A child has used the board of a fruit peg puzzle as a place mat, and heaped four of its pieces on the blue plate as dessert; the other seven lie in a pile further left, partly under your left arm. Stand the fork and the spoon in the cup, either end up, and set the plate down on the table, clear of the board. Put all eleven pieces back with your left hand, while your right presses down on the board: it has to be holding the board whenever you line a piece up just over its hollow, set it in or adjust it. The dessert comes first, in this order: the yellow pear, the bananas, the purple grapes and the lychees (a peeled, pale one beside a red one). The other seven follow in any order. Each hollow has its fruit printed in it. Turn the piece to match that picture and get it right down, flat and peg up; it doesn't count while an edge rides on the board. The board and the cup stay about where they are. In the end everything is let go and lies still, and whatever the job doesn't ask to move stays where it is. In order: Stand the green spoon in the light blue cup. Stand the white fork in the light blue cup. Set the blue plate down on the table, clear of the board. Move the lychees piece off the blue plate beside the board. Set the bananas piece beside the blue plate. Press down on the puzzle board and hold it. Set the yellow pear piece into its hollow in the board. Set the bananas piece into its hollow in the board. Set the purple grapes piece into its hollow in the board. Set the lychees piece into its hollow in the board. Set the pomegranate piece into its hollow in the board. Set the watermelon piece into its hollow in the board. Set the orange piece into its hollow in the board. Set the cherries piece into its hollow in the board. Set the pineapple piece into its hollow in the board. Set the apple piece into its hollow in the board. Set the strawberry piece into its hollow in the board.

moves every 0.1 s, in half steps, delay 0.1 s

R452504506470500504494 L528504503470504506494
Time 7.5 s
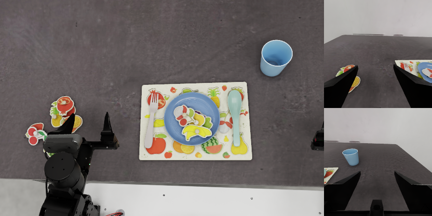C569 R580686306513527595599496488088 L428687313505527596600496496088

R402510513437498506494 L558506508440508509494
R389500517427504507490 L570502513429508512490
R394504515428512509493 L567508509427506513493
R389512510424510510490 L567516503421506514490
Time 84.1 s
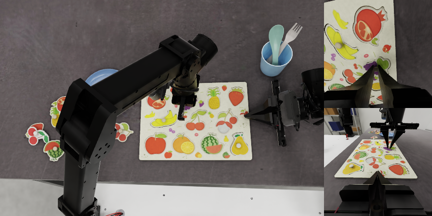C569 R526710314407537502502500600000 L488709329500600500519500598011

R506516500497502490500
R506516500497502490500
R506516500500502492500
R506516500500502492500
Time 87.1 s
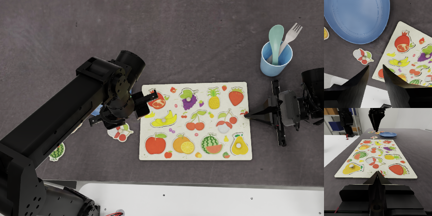C569 R526710314407537502502500600000 L452698312498600498593502537033

R506516500499502490500 L454534489505514497500
R506516500499502490500 L478520502507506496500
R506516500500502492500 L496502509507504496500
R506516500500502492500 L504494514507504496500
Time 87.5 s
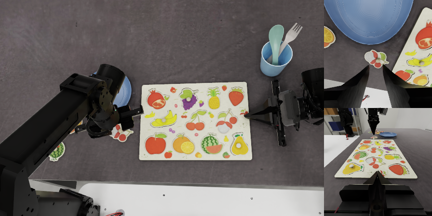C569 R526710314407537502502500600000 L441704307498600497597502526033

R506516500499502490500 L505496511505502497500
R506516500497502490500 L504496509505502497500
R506516500497502490500 L504494509505502497500
R506516500497502490500 L504496507
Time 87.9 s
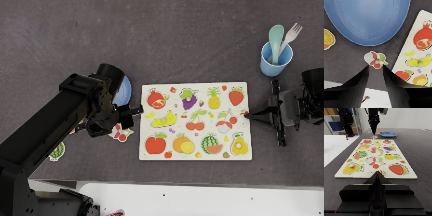C569 R526710314407537502502500600000 L441704308499600499597501525033

R506516500500502492500 L503498505
R506516500500502492500 L503498503
R506516500500502492500
R506516500499502490500
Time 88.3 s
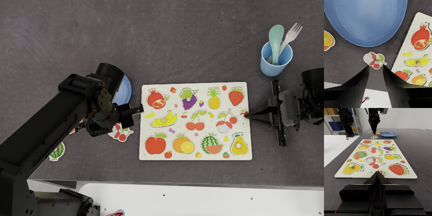C569 R526710314407537502502500600000 L442703308500600500597500524033

R506516500499502490500
R506516500497502490500
R506516500497502490500 L499514502502538499489
R506516500499502490500 L499528502501578498489
R506516500500502492500 L500532500500562500492
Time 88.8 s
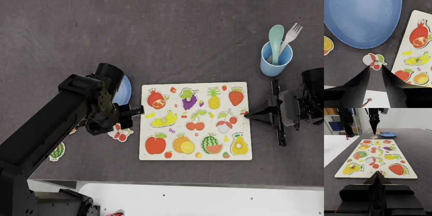C569 R526710314407537502502500600000 L442705309500600501599500511026

R506516500500502492500 L500526500500528500500
R506516500500502492500 L500520500500508500500
R506516500499502490500 L502516499
R506516500497502490500 L501510498
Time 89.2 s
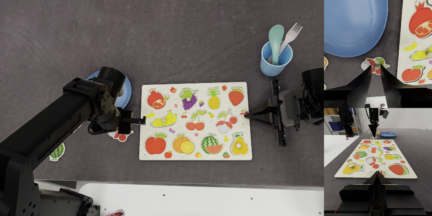C569 R526710314407537502502500600000 L442709309500600501600500491022

R506516500497502490500 L499504498
R506516500499502490500 L499502496
R506516500500502492500 L499502496
R506516500500502492500
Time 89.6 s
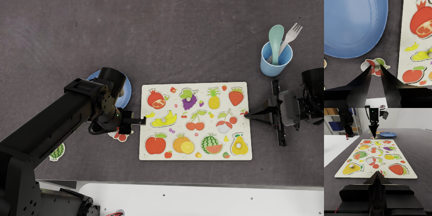C569 R526710314407537502502500600000 L442710309500600501600500491022

R506516500499502490500 L499502496500500500478
R506516500499502490500 L499502498500500500478
R506516500497502490500 L500502500500500500490
R506516500497502490500 L502502499500500500490
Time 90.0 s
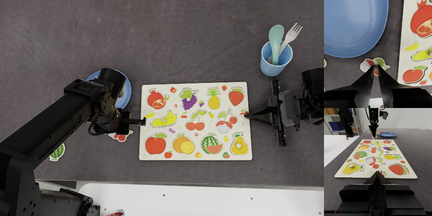C569 R526710314407537502502500600000 L442710309500600501600500491011

R506516500499502490500 L500500500500500500490
R506516500500502492500 L500490500
R506516500500502492500 L500482500
R506516500500502492500 L504466499
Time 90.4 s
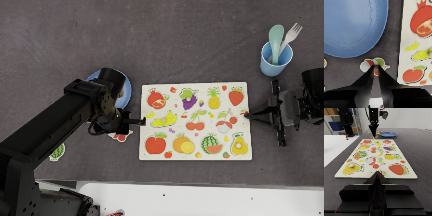C569 R526710314407537502502500600000 L442709309500600501600500491011

R506516500499502490500 L508454500
R506516500497502490500 L516448498
R506516500497502490500 L522446496
R506516500499502490500 L515466496
